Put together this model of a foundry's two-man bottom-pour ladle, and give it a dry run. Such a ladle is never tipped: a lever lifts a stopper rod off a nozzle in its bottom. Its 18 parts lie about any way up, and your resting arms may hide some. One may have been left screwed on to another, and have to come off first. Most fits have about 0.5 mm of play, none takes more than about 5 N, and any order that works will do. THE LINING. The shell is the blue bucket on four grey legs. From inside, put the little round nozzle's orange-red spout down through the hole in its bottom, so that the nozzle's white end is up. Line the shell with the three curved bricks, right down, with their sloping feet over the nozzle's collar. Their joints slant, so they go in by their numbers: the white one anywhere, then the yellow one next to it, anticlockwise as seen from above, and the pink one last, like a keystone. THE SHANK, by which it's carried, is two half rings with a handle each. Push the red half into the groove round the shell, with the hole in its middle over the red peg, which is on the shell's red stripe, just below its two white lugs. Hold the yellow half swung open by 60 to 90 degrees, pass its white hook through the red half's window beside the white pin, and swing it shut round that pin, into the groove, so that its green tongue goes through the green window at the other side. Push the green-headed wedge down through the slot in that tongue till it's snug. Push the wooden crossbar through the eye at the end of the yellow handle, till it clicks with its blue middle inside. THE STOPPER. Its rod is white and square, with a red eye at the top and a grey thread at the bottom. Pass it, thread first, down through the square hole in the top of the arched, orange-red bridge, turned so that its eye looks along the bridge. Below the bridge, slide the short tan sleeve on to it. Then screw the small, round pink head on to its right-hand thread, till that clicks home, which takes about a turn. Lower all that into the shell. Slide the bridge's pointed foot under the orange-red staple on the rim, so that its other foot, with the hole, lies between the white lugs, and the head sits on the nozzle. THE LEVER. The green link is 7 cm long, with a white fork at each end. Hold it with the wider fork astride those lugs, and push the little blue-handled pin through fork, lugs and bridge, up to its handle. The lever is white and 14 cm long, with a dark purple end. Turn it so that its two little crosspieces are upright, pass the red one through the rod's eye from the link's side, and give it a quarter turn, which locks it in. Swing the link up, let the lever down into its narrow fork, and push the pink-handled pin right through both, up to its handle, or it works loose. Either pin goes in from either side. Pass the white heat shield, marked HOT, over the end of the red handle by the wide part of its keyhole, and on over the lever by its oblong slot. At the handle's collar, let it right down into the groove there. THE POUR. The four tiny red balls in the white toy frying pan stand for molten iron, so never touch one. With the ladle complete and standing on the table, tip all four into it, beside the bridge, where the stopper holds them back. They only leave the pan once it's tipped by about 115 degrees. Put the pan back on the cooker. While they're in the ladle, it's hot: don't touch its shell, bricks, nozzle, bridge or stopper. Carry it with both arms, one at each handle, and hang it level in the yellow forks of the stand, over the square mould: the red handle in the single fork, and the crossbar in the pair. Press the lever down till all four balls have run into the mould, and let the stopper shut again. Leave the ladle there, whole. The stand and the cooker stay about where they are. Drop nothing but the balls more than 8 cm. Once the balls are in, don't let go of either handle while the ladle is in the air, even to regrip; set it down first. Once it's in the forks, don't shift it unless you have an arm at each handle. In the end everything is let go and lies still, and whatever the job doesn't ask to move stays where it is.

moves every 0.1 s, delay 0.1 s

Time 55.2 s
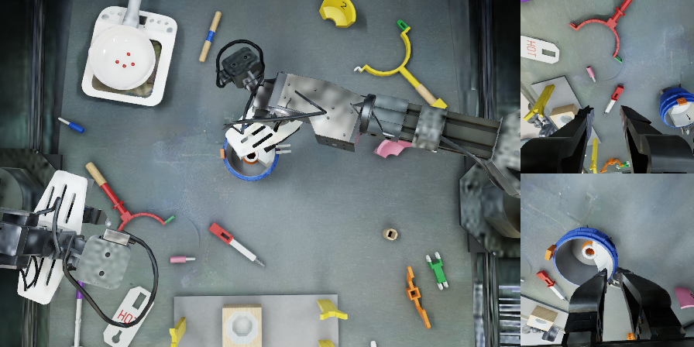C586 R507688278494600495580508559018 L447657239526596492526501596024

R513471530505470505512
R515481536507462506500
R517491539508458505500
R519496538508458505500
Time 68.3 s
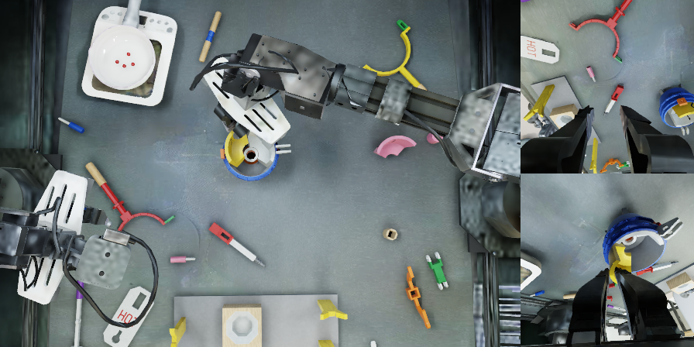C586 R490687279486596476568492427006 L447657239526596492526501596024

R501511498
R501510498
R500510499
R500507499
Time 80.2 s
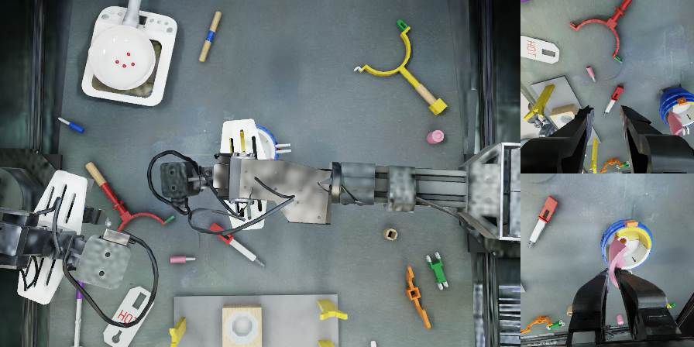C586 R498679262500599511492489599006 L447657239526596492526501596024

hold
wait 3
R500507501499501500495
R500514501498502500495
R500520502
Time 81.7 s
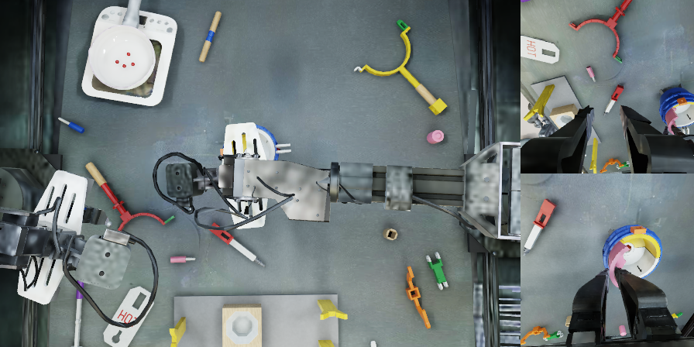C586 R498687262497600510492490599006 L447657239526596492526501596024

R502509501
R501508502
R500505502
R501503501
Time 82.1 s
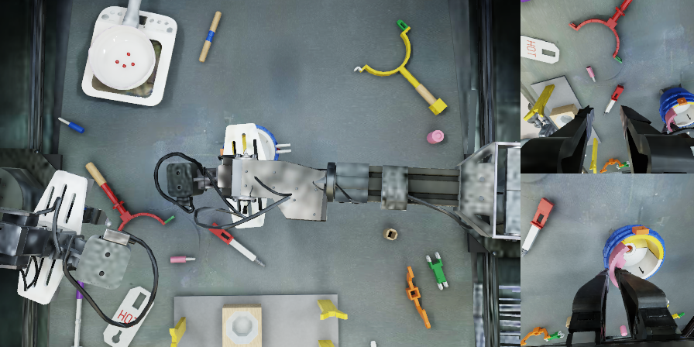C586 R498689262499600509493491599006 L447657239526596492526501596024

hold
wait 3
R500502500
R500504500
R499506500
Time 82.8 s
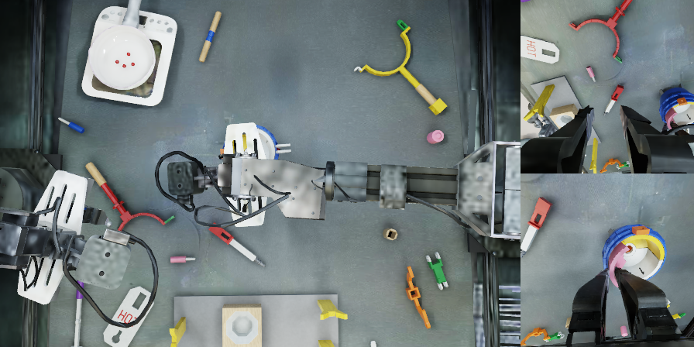C586 R499690263499600509494491599006 L447657239526596492526501596024

R500508500
R500507500
R500504500
R500502500
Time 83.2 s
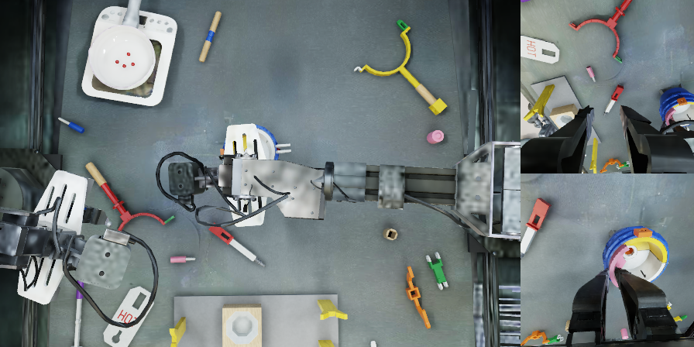C586 R498692263499600509494491599006 L447657239526596492526501596024

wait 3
R499501500499500500514
R499501500499500500505
hold
hold
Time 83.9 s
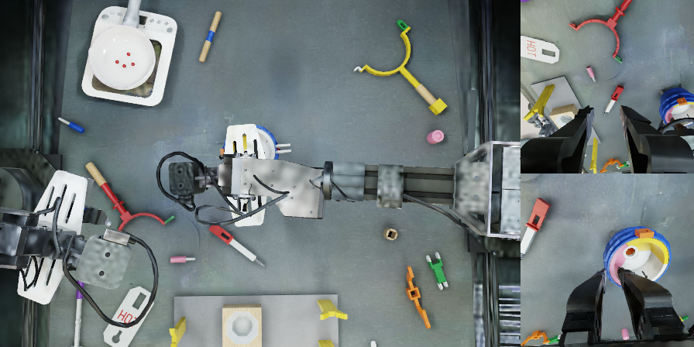C586 R499692263500600509494491599011 L447657239526596492526501596024

hold
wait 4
R500493500
R500487500
R500477499
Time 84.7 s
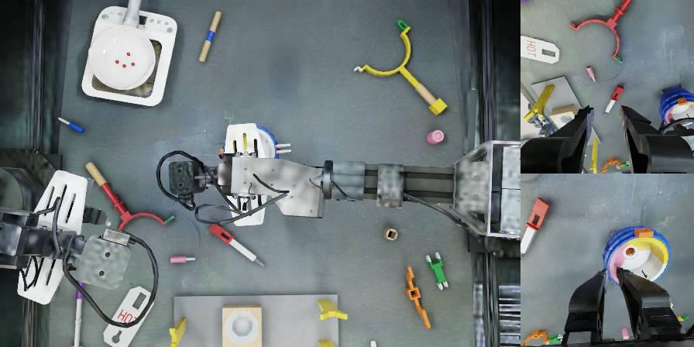C586 R499692263500600508494492599011 L447657239526596492526501596024

R500468498
R500474498
R499482498
R499489498
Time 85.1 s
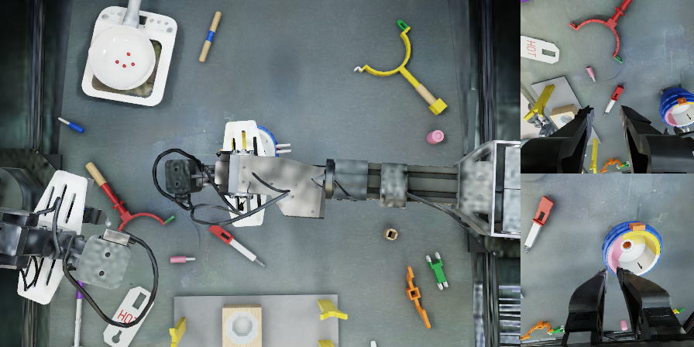C586 R499686263501600508494492599011 L447657239526596492526501596024

R499491498
R499492498
R499492498
R499493498
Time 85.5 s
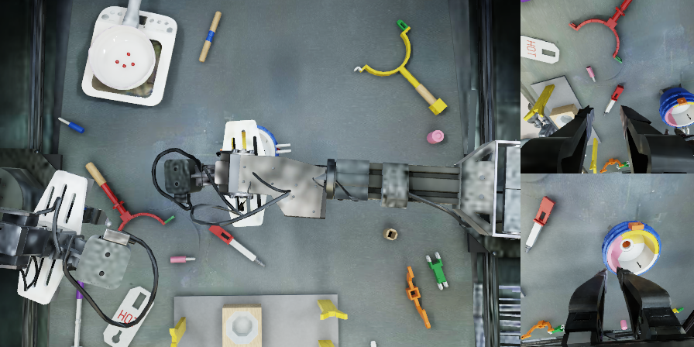C586 R499685263501600508494492599011 L447657239526596492526501596024

R499495498
R500498499
hold
hold
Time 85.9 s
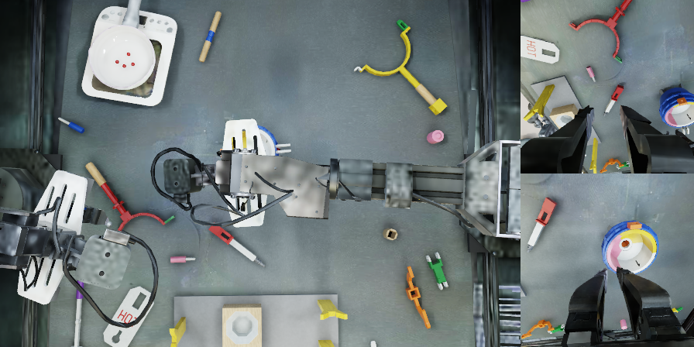C586 R499684263500600508494492599011 L447657239526596492526501596024

hold
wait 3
L497524510507507505514
L494548520514515511514
R487511489490492506500 L488565527517520516508
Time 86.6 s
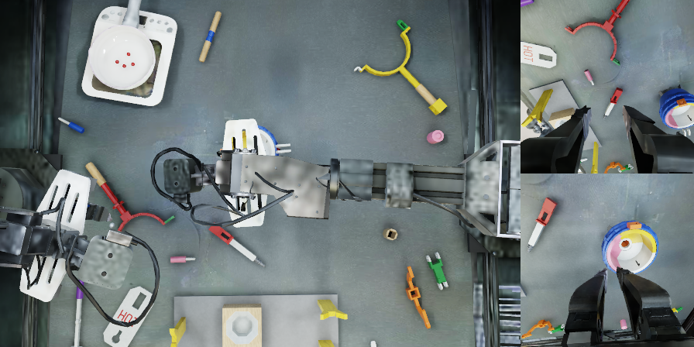C586 R499684263500600508494492599011 L447661241523597496532497595033

R474520478480484511500 L482569530517522518500
R463524475475481518500 L475566532516523519500
R459527480474484520500 L469564533515524521500
R454523489476489525500 L462559533513526523500
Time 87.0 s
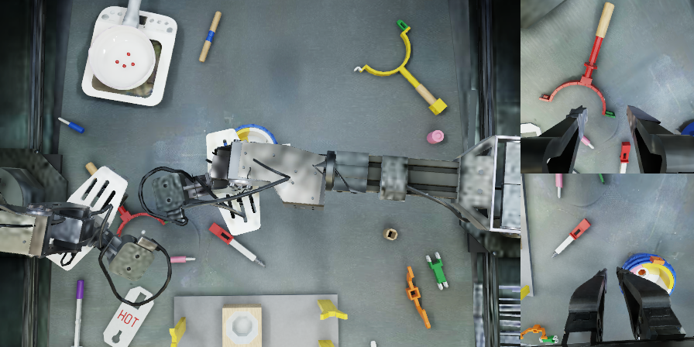C586 R487687253481596480469513594011 L439686251499599513563490577037

R450518494478492528500 L457556533511527524500
R447513509482498532500 L469536523507518516500
R445509521485503533500 L483517512503507508500
R449508539491510531500 L493505505501501503500
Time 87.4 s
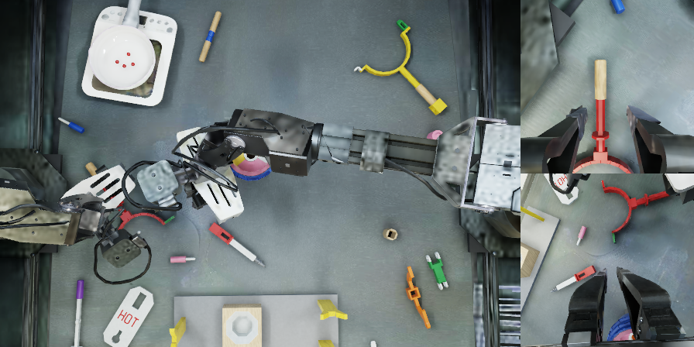C586 R467689252449575457452516586011 L430699259485596524580498560037

R454509550494515528500 L495503503
R473510537496512516500 L495502502
R490511521496508505500 L495502503
R500510506497503500500 L497502502
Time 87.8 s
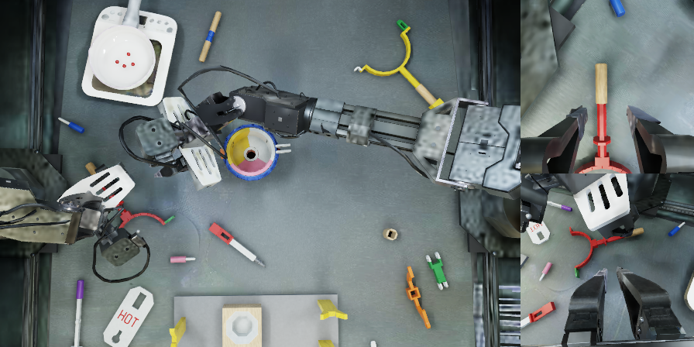C586 R455689264427557462459508591011 L429700259484596524580499560037

R502511501 L498501501
R503512500498501498500
R503512500498501498500
R502509501
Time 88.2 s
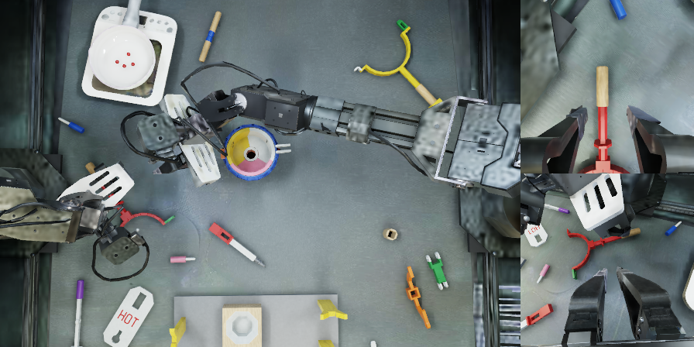C586 R455690264427557462459509591011 L429700259483596524580499560037

R501505501
R501502501
hold
hold
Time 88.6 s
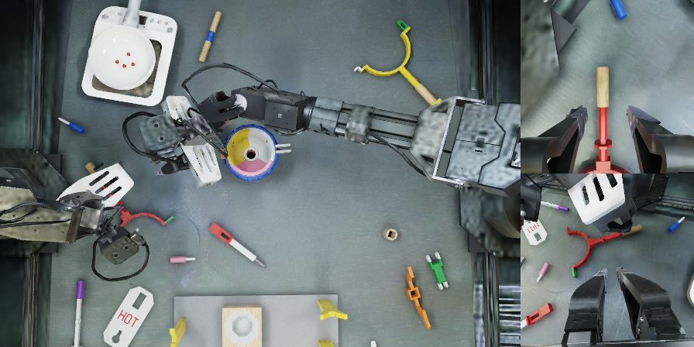C586 R456692264427557461460510591011 L428700259483596524580499560037

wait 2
L498508502
L497516504
L497521506
L497521506
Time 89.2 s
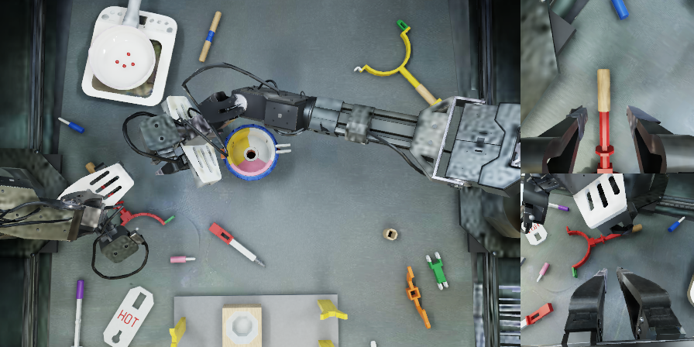C586 R456692264427557461460510591011 L427704260483595524581500559037

L498516505
L498513503
L498510503
L499510503
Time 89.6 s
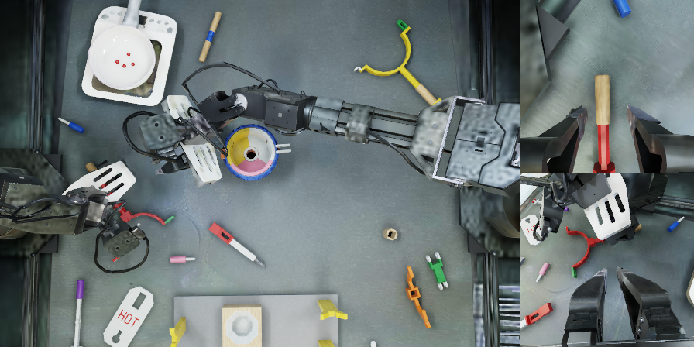C586 R456692264427557462460510591011 L427709262483595524581500558037

L499506502
L499503501
hold
hold
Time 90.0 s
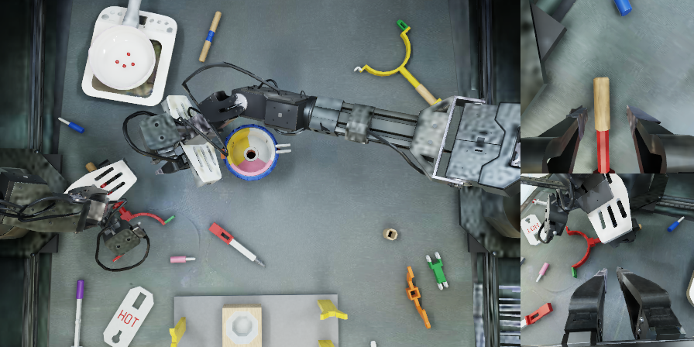C586 R456692264427557462460510591011 L426711262483596524581500558037

hold
L500500500500500500468
L500500500500500500468
L501500500500500500481
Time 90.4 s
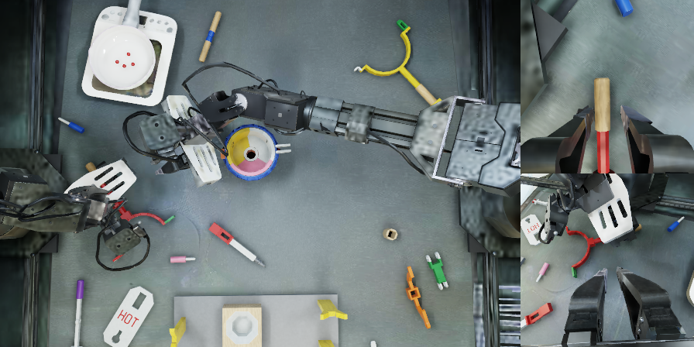C586 R456692264427557462460510591011 L426711262483596524581500559020

L500500500500500500493
L500500500500500500493
L500500500500500500493
hold
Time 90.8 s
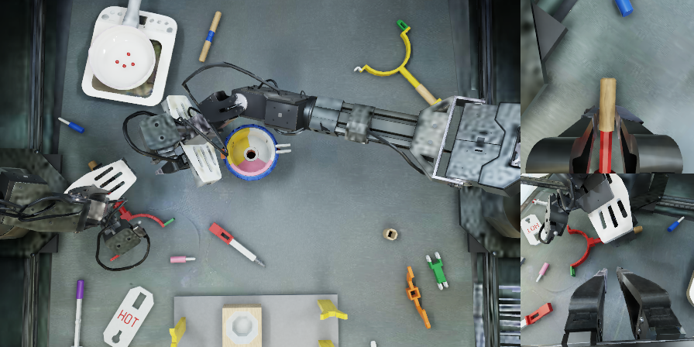C586 R456692264427557462460510591011 L426711262483595524581500559013

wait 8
R518503511512510496527 L500485500
R537505523525521492527 L500469500
R547487521522531499517 L519467492496498491490
R546470510516534509500 L538474483492495483490
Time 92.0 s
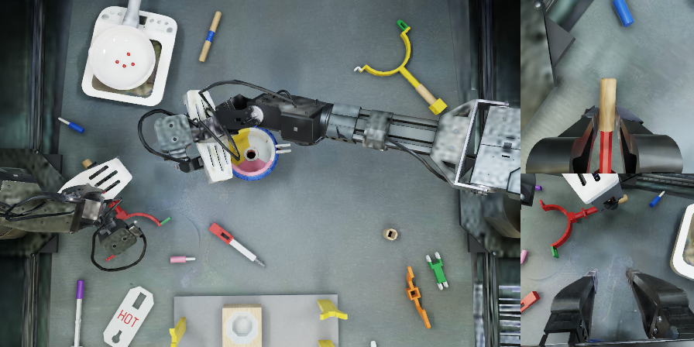C586 R466694272426567490482495598037 L426704262484596524580499560013

R550465503504536519500 L559489476489492474490
R553464502497536524500 L571499473487490469490
R556459492500522530500 L580501473485489465490
R558456484506511533500 L583499473484488464490
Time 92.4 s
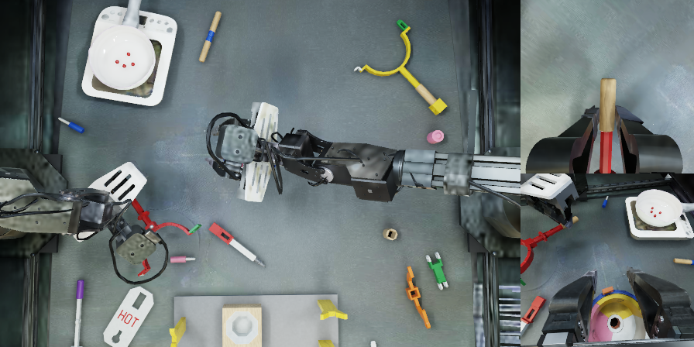C586 R485683274415547525527498596037 L447704254514598510570483570013

R553456463509494532500 L584493476483486463490
R547459448509484530500 L585487478483486462490
R543468436505476526500 L584478482483488459490
R542477429502472522500 L583470484482489457490
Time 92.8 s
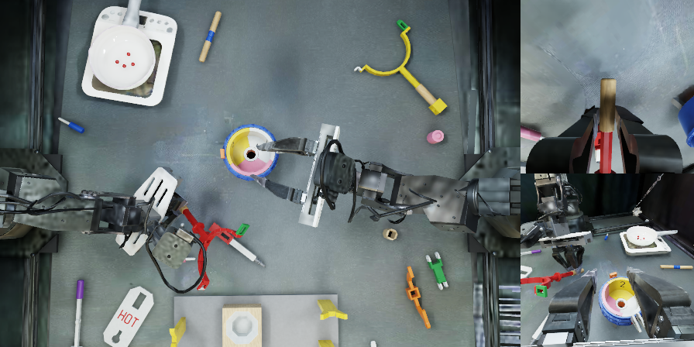C586 R502668261402511517517500598037 L473704247554584498546473584013

R528489450501480513500 L575462488481489457490
R513497472501489505500 L568456491479488458490
R504503488501495501500 L556450498478488458490
R501503493 L548446502477488458490
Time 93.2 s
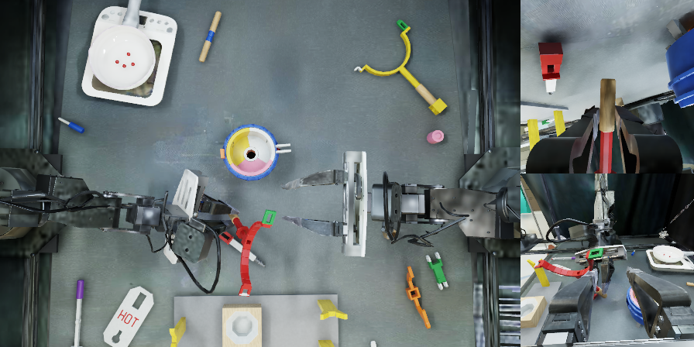C586 R509664250400500502502500600037 L496693243587548492521478595013

R501504494 L535443511477487458490
R501505495 L526441516477487458490
R500505496 L515457512486492471490
R500504497 L508474507494496485490
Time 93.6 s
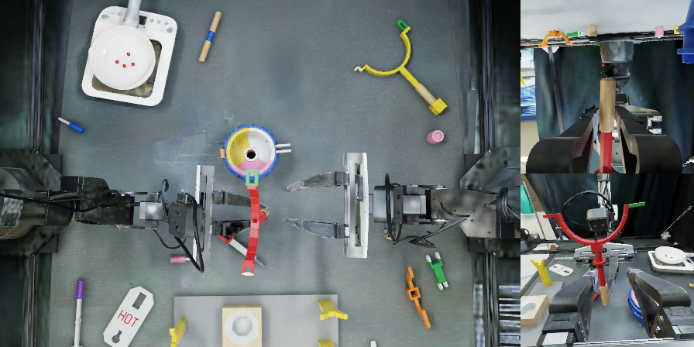C586 R510664249400499500500500600037 L505680246599510497503497600013

R500502497 L504485503499499493490
L504488501500500496490
L504488501500500496490
L504488500500500496490
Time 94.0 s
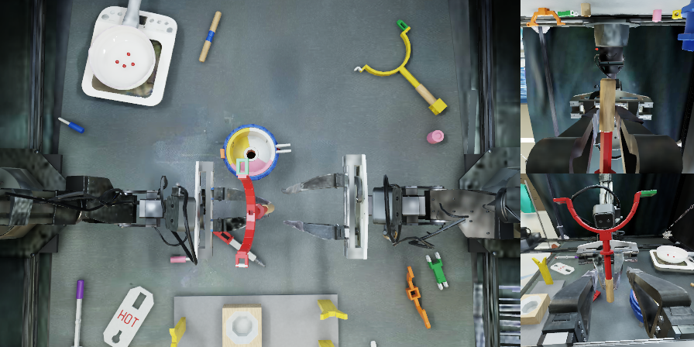C586 R510665248400500500500500600037 L505678248600503499501499600013

L502490499
L501492499
L501495499
L501497499
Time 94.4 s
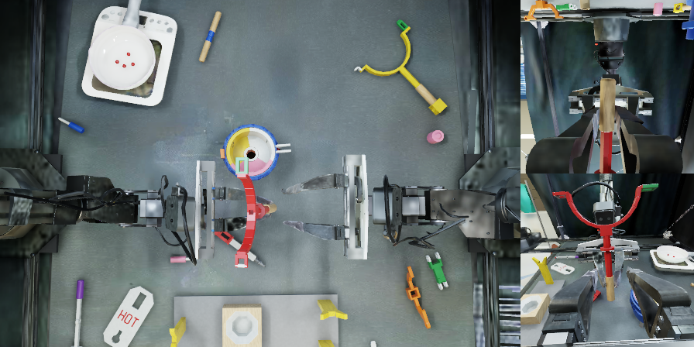C586 R510665248400500499499500600037 L506676248600500499501500600013

L500498499
hold
hold
hold
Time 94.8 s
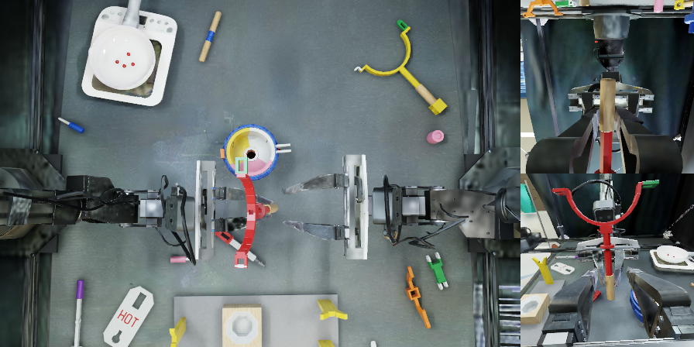C586 R510665248400500499499500600037 L506675248600500499501500600013

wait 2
R494500499
R489501497502500501500
R486499497
R485497498
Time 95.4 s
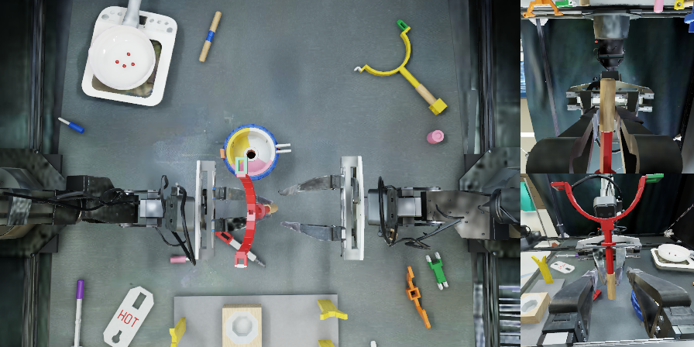C586 R507666247400500499499500600037 L506675248600500499501500600013

R485495499
R485495500
R486495501
R487496501
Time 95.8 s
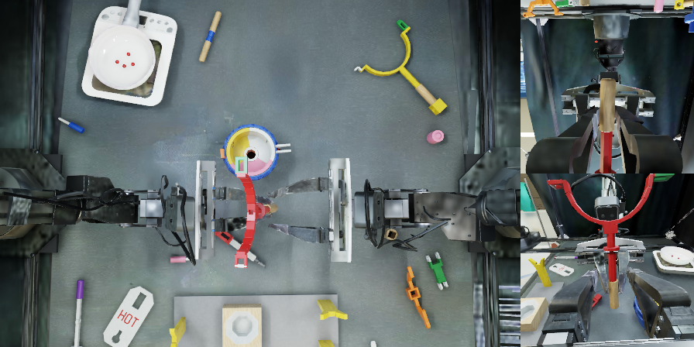C586 R503666247400500499499500600037 L506675248600500499501500600013

R488496501
R488495501
R492496502
R495496501
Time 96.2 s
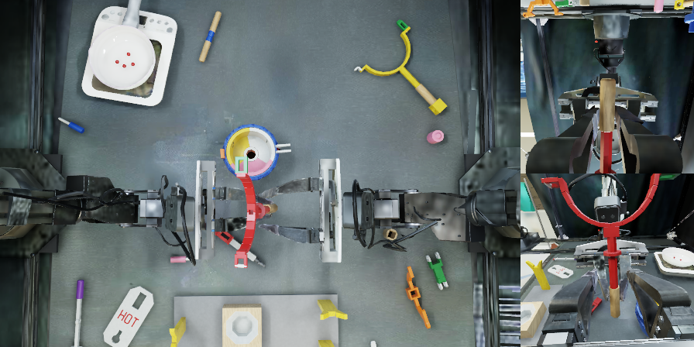C586 R500666247400500499499500600037 L506675248600500499501500600013

R497495502
R497495502
R497494502
R497495502
R498496501
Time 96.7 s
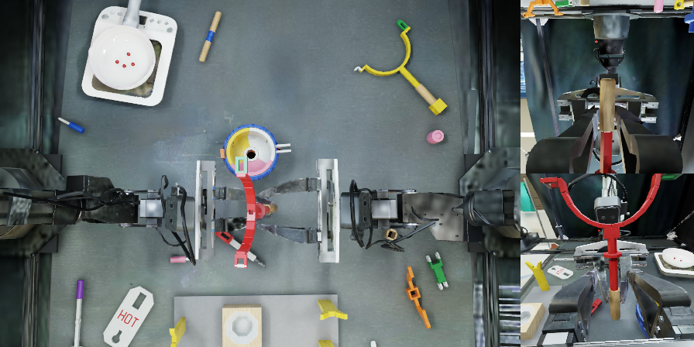C586 R500666247400500499499499600037 L506675248600500499501500600013

R499497501
hold
hold
hold
R500499500500500500463
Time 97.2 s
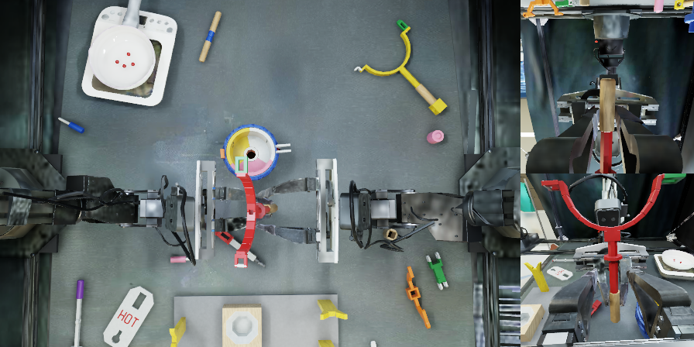C586 R499666247400499499499499600037 L506675248600500499501500600013

R500499500500500500463
R500498500501500500476
R500499500500500500491
R500499500500500500491
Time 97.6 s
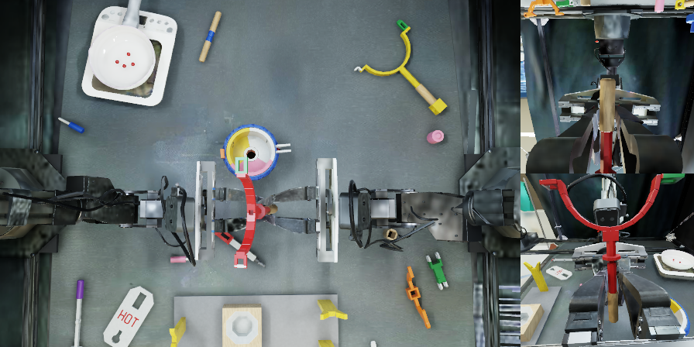C586 R499666247400500499499498600010 L506675248600500499501500600013

R500499500500500500491
hold
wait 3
L500501501500499501514
L500501501500499501509
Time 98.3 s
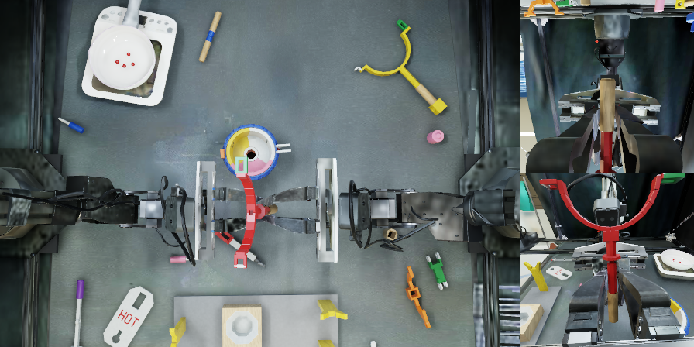C586 R499665247400500499499498600010 L506675248600500499501500600015

L500501500500500500506
hold
hold
hold
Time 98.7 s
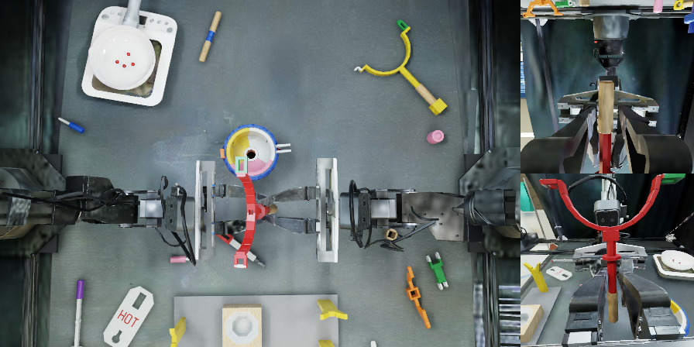C586 R499665247400499499499498600010 L506675248600500500500500600022

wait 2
L488500500
L476500500
L459503505498502505478
L448506510496504510478
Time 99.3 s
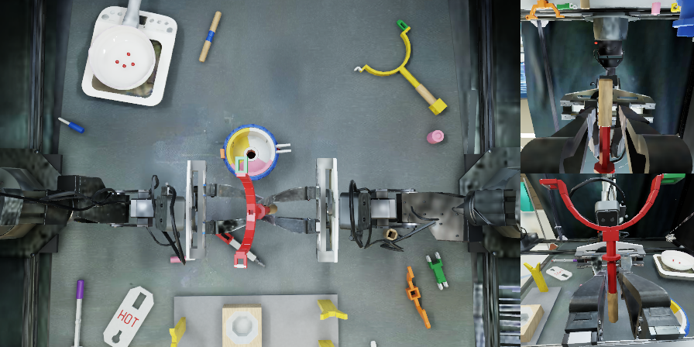C586 R499665247400499499499498600010 L499676247600502498502500600010

L445520526496502521490
L447533539497500529500
L453539547500495531500
L458541551504491530500
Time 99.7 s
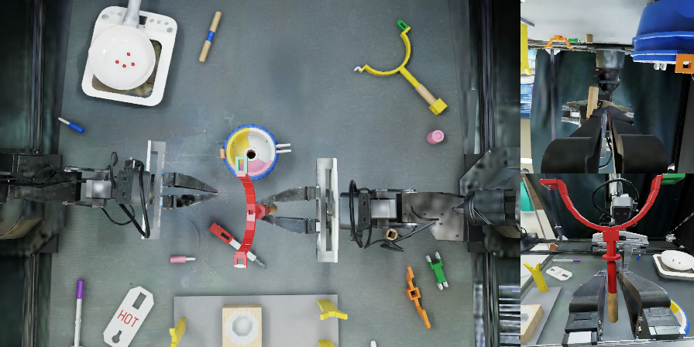C586 R499665247400499499499498600010 L483682256597525496502506600000

L477537540505492523500
L494531531504493516500
L509522518501496508500
L518515510500498503500
